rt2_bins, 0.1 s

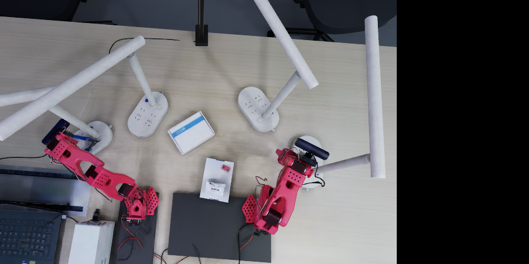R 148 -257 101, 33 -17 -93, -44 -90 1, 40. L 118 402 68, -1 1 -100, -73 -68 0, 14. Camera -1 1 885, 26 2 -97, 7 -100 -1

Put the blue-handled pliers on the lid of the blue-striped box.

0 128 128 128 128 128 128 167 122 121 132 134 125 131 255
